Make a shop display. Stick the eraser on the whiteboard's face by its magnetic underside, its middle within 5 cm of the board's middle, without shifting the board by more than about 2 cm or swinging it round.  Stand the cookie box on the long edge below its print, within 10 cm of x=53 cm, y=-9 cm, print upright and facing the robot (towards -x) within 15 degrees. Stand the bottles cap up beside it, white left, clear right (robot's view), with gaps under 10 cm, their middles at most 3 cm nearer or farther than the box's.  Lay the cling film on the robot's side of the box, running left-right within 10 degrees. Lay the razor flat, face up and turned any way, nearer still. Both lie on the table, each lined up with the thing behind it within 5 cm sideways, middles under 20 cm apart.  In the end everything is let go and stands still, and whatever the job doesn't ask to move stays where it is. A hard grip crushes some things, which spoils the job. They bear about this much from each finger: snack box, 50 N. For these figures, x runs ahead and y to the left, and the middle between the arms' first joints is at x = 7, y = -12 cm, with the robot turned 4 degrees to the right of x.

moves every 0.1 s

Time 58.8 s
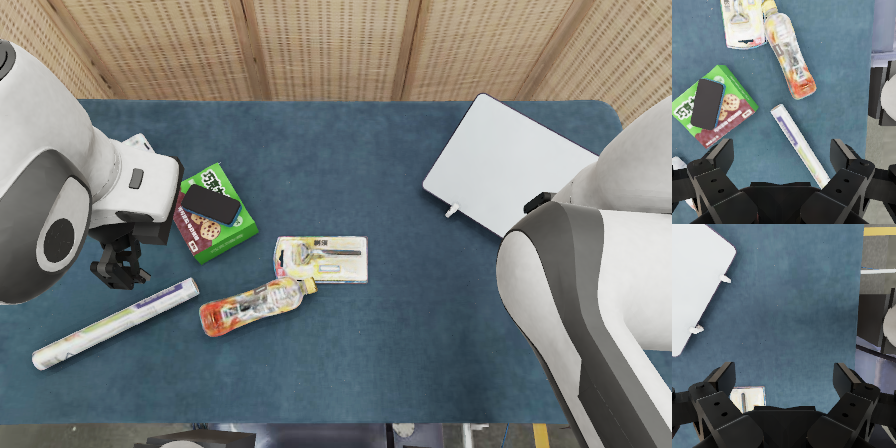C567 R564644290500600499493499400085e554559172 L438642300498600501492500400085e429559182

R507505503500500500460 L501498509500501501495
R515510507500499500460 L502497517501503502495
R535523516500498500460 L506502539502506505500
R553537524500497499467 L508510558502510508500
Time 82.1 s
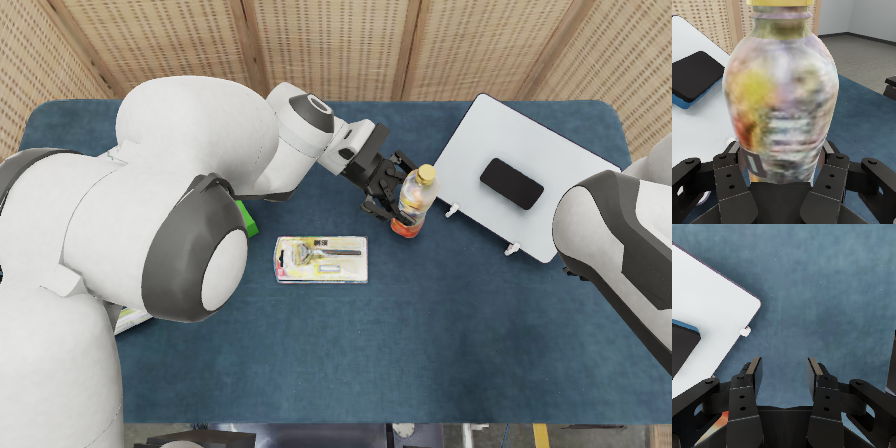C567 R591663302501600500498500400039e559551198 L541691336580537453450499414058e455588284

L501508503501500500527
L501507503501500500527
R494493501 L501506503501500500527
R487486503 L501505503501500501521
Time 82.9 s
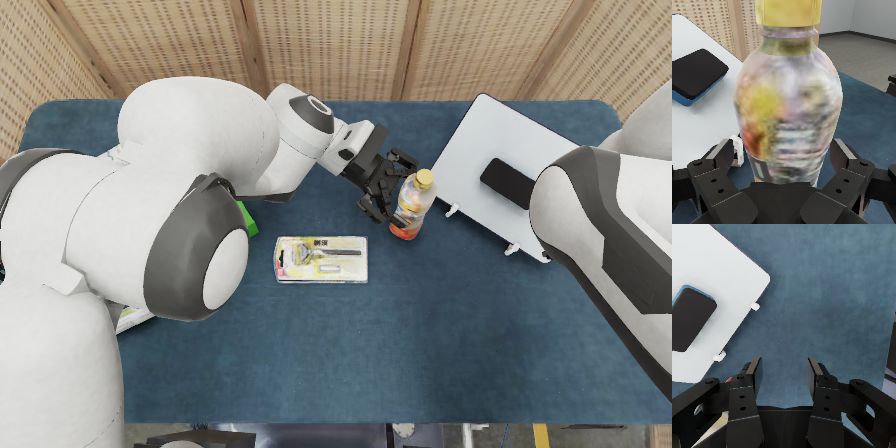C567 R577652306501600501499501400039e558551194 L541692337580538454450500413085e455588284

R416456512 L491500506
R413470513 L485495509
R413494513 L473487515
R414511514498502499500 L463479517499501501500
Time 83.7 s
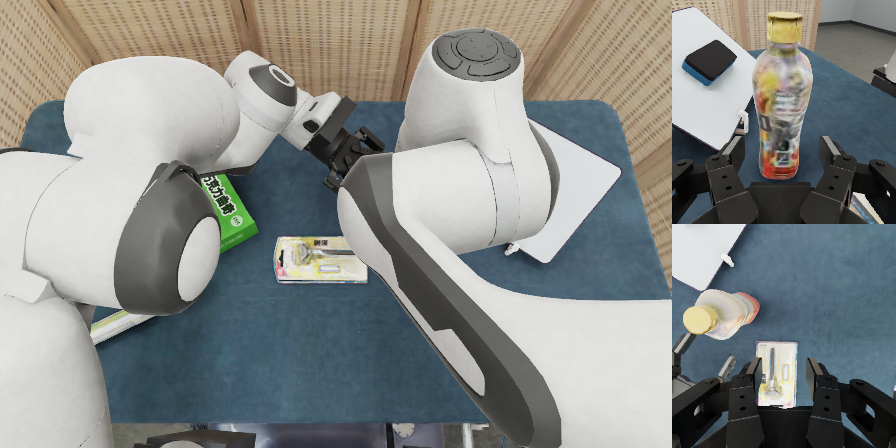C567 R526656314501600501499501400039e553551206 L521684345576546454452494413066e448582282

R437575521 L414466454491496535500
R440578521 L411468445491494537500
R447579520 L409474441493492538500
R451578520 L409480440495490539500
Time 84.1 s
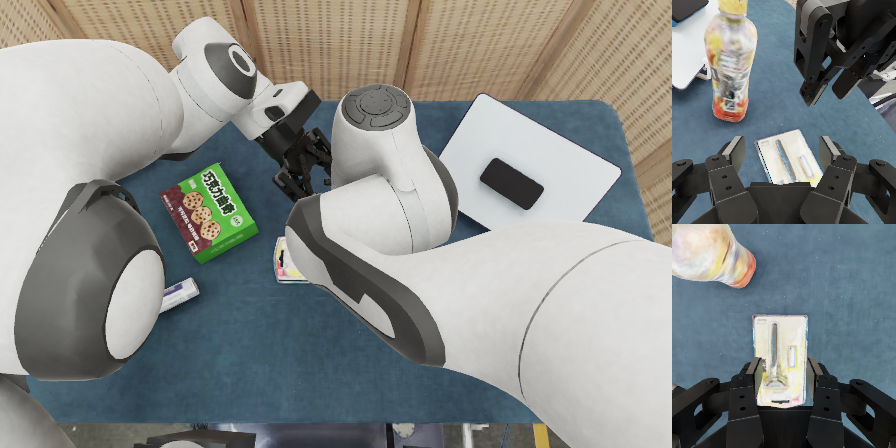C567 R508678317501600500498500400039e549553226 L496676335558566453461472412066e444567268

R461563518 L409488440497489539500
R470549516 L410493440498487539500
R482528514 L411499441500486538500
R490512512 L411503442502485537500
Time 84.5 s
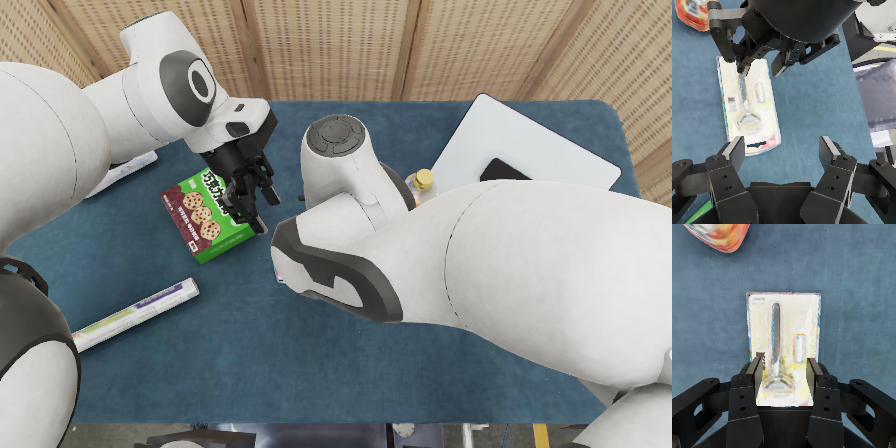C567 R500693320501600498497498400039e546558241 L469674324534584457484460410066e438557251

R495501510 L412507442504485536500
R497497509 L413511443506484536500
R498497506 L414516443508484535500
R499500502 L415519444510483534500
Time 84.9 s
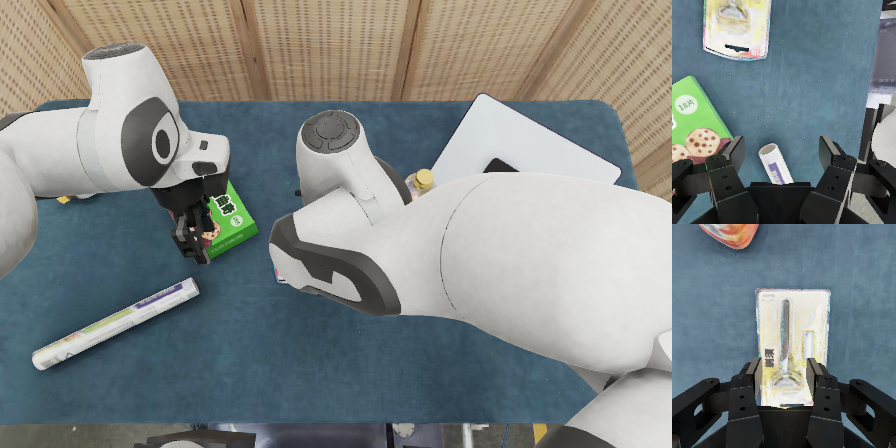C567 R499693322501600500497500400039e546559242 L442678312507593465512464407066e433552236

L416524445512483533500
R501502499 L417527446513483532500
R501502499 L423530449515484529500
R502501500 L428531452515485527500
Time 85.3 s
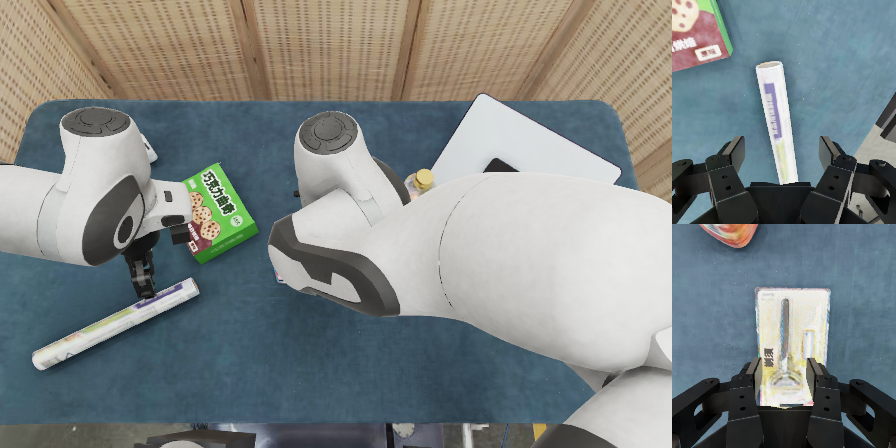C567 R499693322502600500498500400039e545559242 L416686300480595475535483408066e429551225

L447526460513488521500
L463520468511491516500
L482512478507494510500
L493506486505497506500
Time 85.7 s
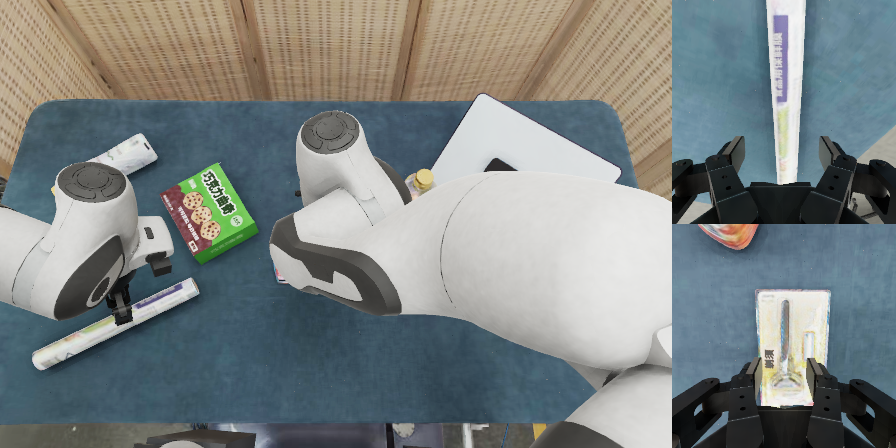C567 R499693322501600500497500400039e546559243 L404692293468593481545497411066e429550222

L499502490503498503500
L500500492503499502500
L499500491502499502500
L499501491
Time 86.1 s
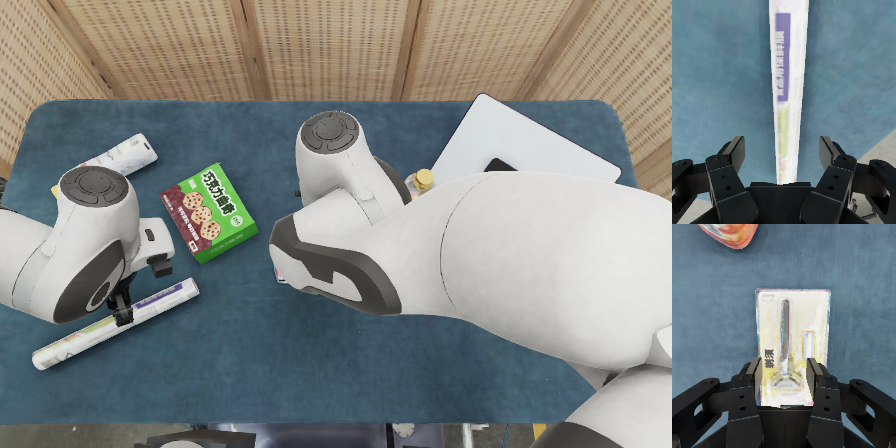C567 R499693322501600500497500400039e546559243 L404692293467593482545499411066e429550222

L500501491
L500501494
L500500497
hold
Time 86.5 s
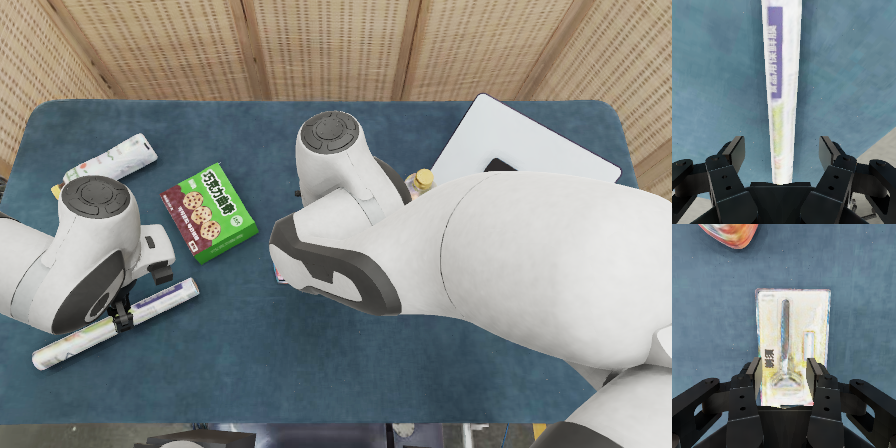C567 R499693322501600500497500400039e546559243 L404692291466592483546500411066e429550220

hold
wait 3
R500504499
R500509499
R501523499
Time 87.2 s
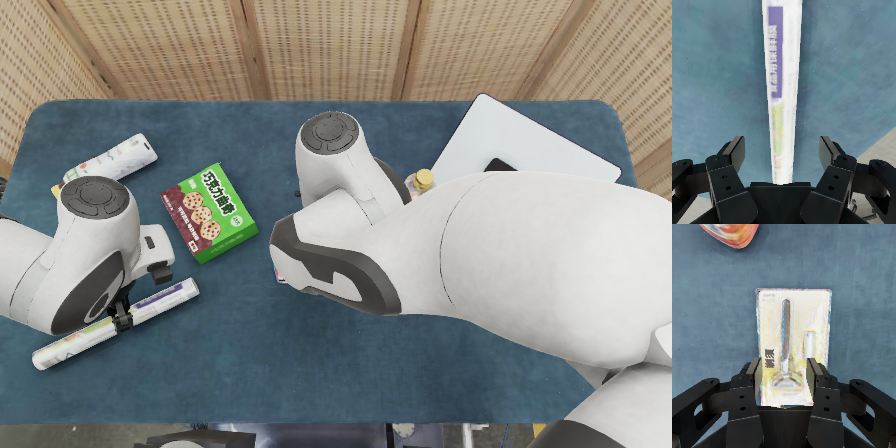C567 R499693322501600500497500400039e546559243 L404692291466593483546501411066e429550219

R501537499
R501546499
R502550499
R501542500
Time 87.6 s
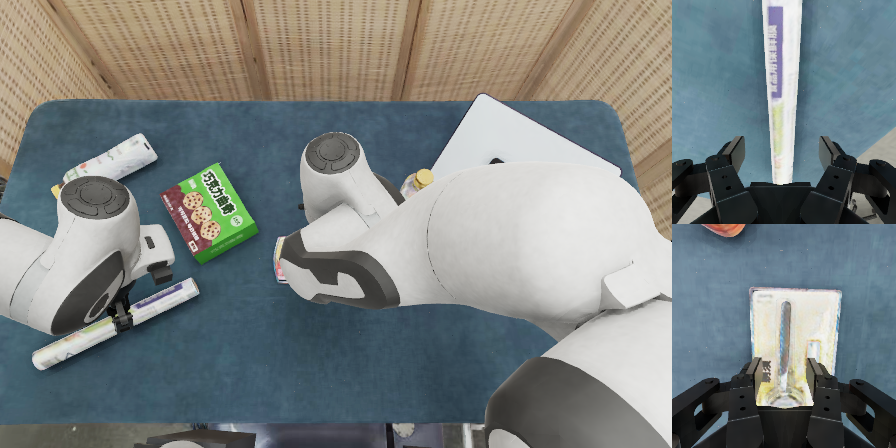C567 R500705322501600500499500400039e545563250 L404692291466593483546501411066e429550219

R499533500
R498521501
R497512503
R497505504
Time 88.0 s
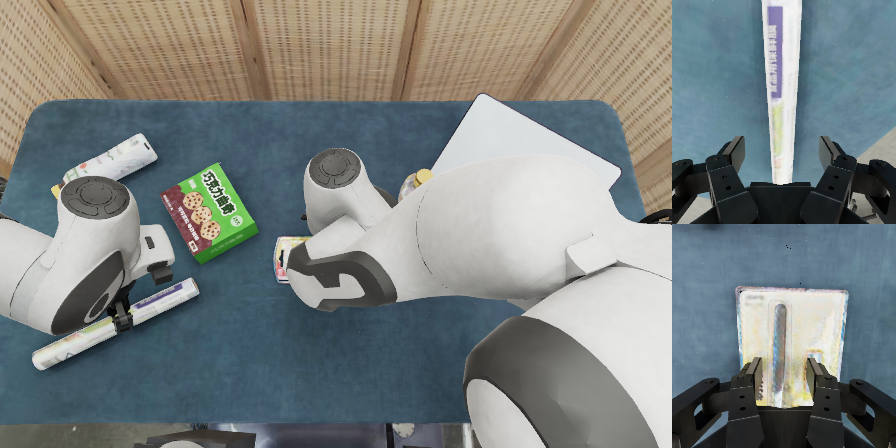C567 R500712321500600499499499400039e544566255 L404692291466592483546501411066e429550220

R498502505
R499502505
R499502505
R499502505
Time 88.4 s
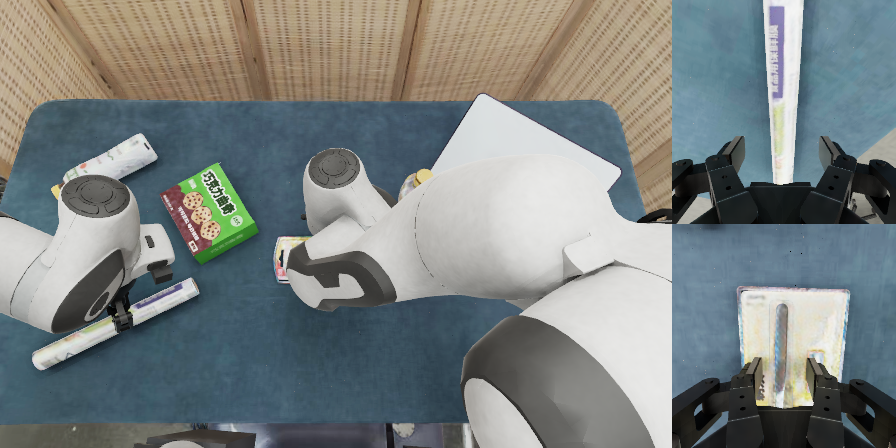C567 R500712321501600500499500400039e543566255 L404692291466592483546501411066e429550220

R498502504
R498502502500501500460
R499502501500500500460
R501502500500500500463
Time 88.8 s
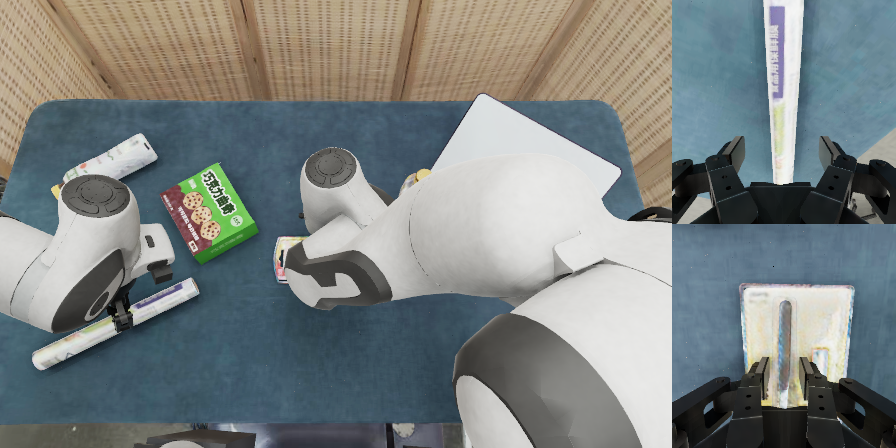C567 R499713322501600500498500400022e543567255 L404692291466592483546501411066e429550220

R501501500500500500473
R501500500500500500482
R500501499500500500491
R500501499500500500495
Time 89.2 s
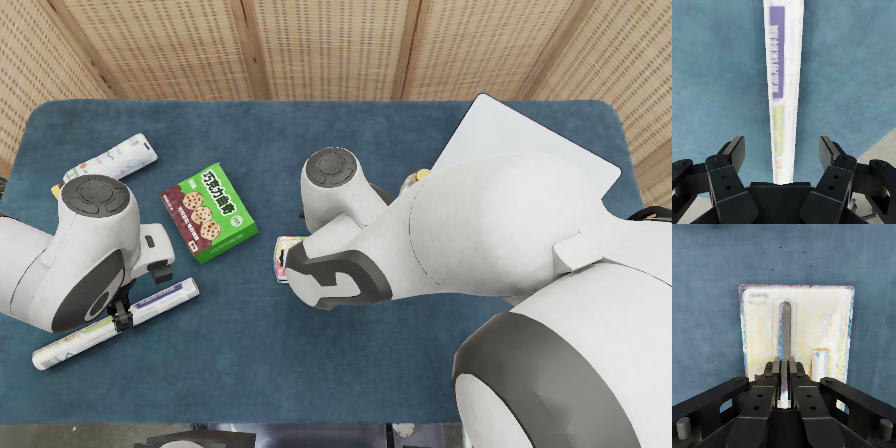C567 R499713322501600500498500400005e543567255 L404692291466592483546501411066e429550220

R500501499500500500495
R500501499500500500495
hold
R500495499
R500490499
R501476495
R502463490
R506454469
R511450447
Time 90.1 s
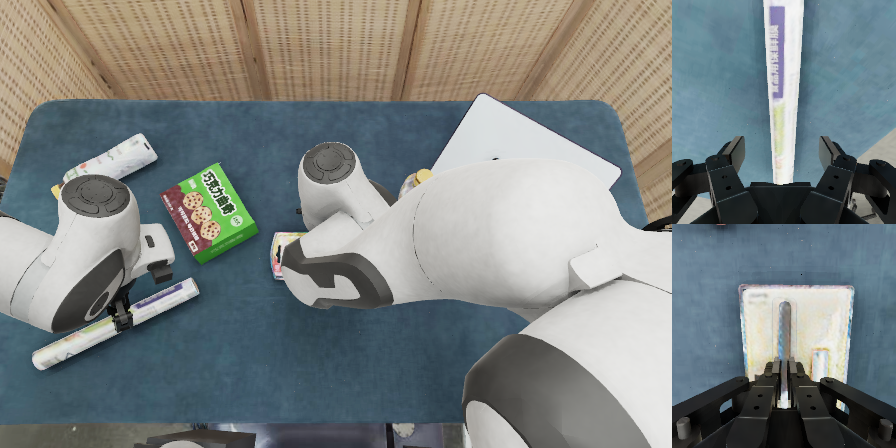C567 R498707321500600502497502400005e543564251 L404692291466592483546501411066e429550220

R518460422498498500495
R524470407498497499495
R527488411498497499495
R526502422
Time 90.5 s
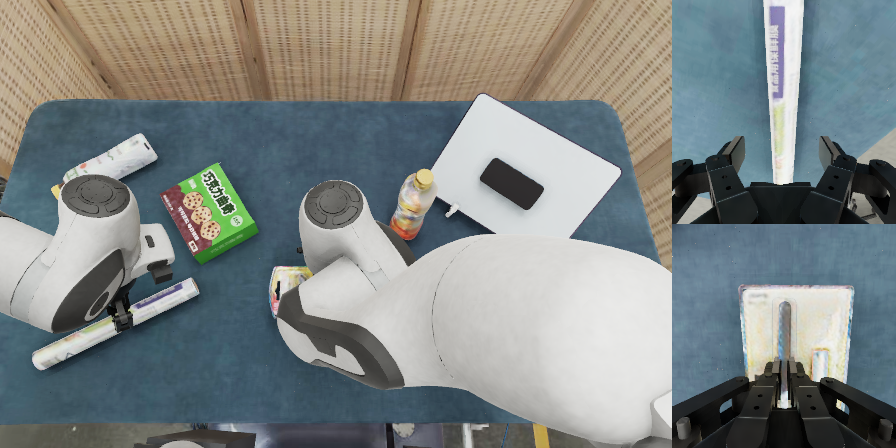C567 R500701299501600499497499400005e545556235 L404692291466592483546501411066e429550220

R521514447
R515521467
R510519483
R506516492
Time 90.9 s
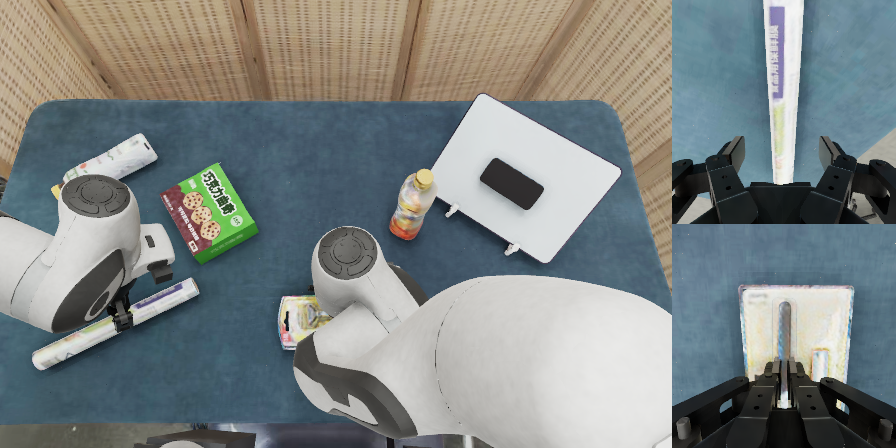C567 R504706289501600499499499400005e545555232 L404692291466592483546501411066e429550220

R505511497
R504506499
R504503499
R503500499
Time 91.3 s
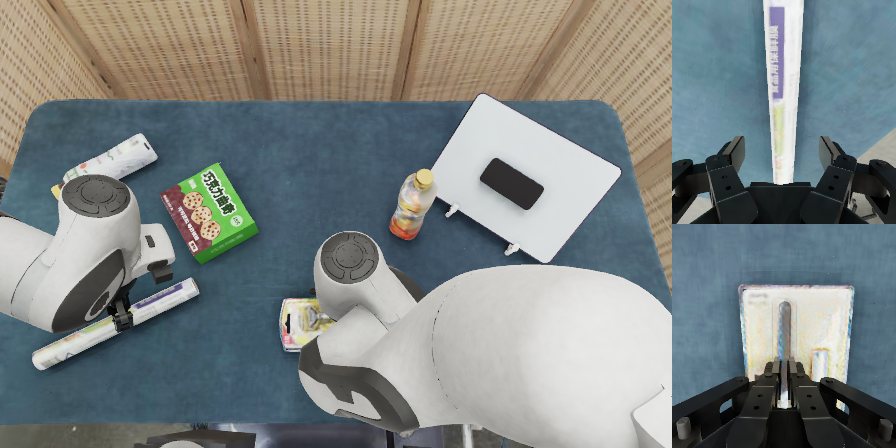C567 R504709289501600499499499400005e545556235 L404692291466592483546501411066e429550220

R503499499
R503499499
R503499499
R503499499
R503499499
R503499499
R503499499
R502499499
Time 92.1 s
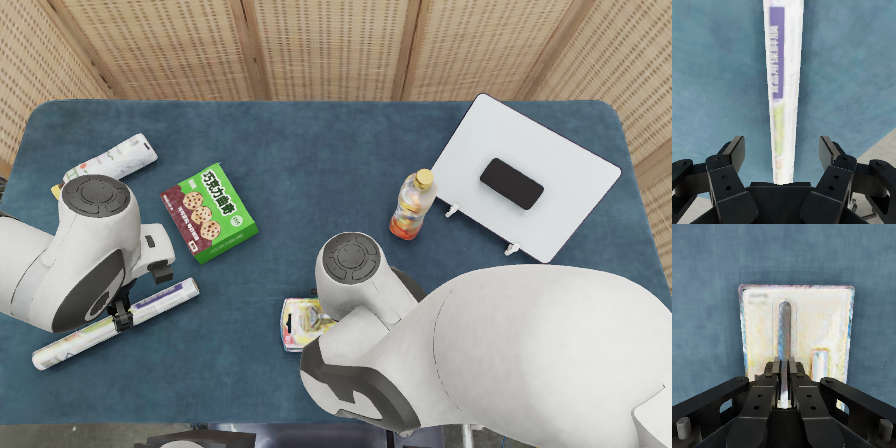C567 R505709289501600499499499400005e545556235 L404692291466592483546501411066e429550220

R501498500
hold
hold
hold
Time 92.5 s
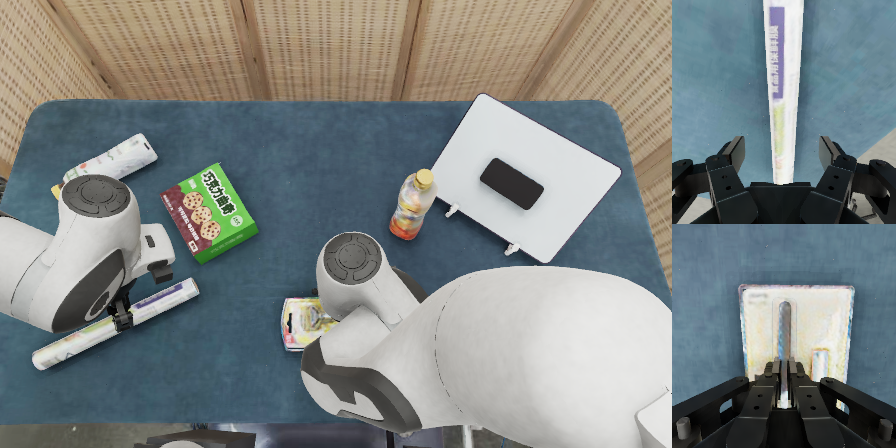C567 R505709289501600500499500400005e545556234 L404692291466592483546501411066e429550220

hold
hold
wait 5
R500504500
R500507499
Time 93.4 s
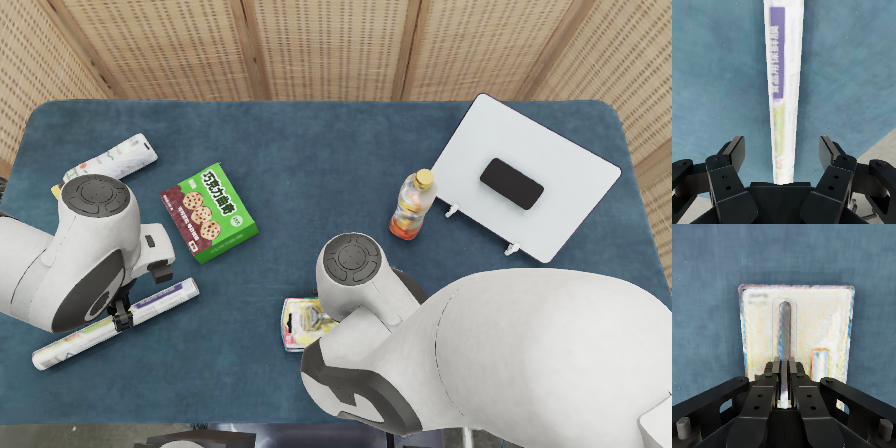C567 R505708289501600500499500400005e545555234 L404692291466592483546501411066e429550220

R500511499 L499504498
R500514500 L497509497
R499513501 L492524494
R499511502 L487538493
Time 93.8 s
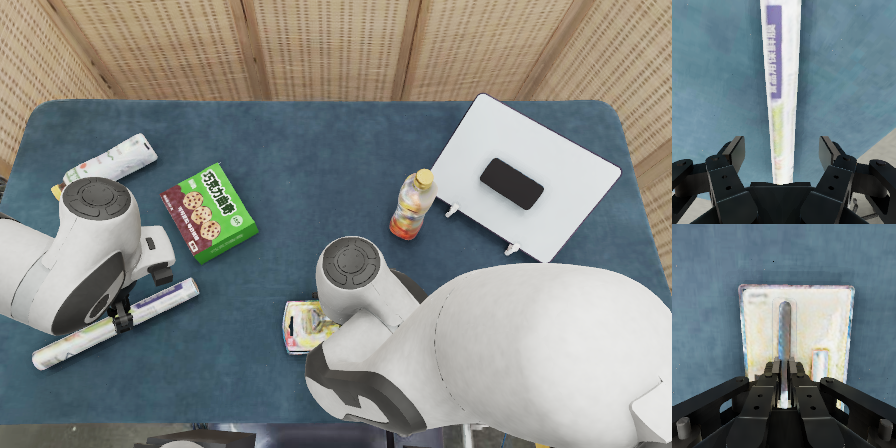C567 R505710288502600500500500400005e545556235 L404694291466592483545501411066e429550222

R498509502500501501535 L483548492
R497507503500501501535 L481554491
R497507503501501501533 L485548493
R497507503500502501524 L488540496
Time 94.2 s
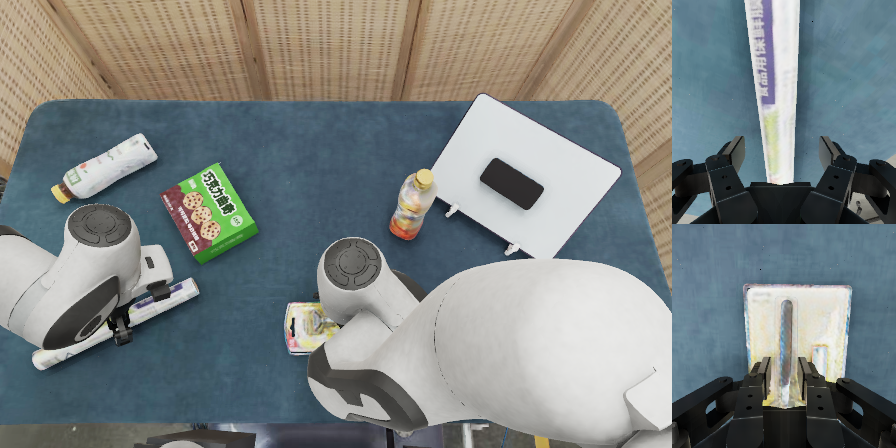C567 R506711288501600500500500400029e545556236 L400705287465592483545500410066e427552233

R497504502500501500516 L491528501
R497499501500501500507 L492520505
R497485502 L493514506
R497473503500499500500 L494510506
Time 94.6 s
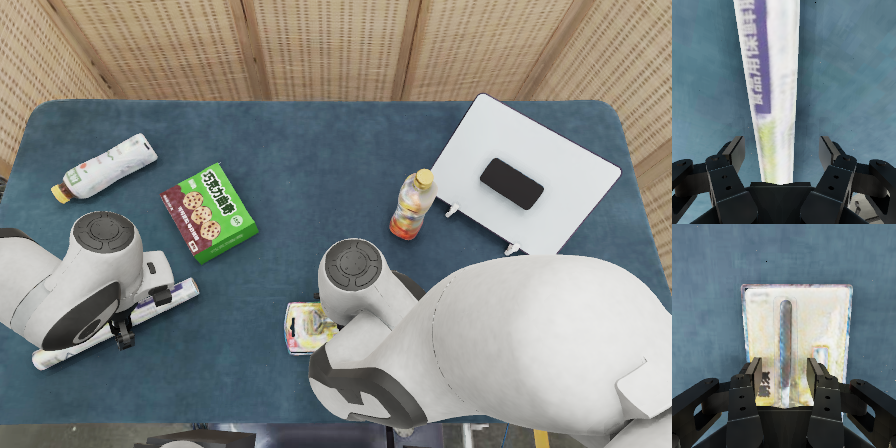C567 R506712288501600500499500400040e545557237 L399709286466592482545499411066e426553240

R505454502500492502460 L495509505
R514438500500485503460 L495508504
R531425499502472506463 L495508504
R545419496503463508472 L495509504
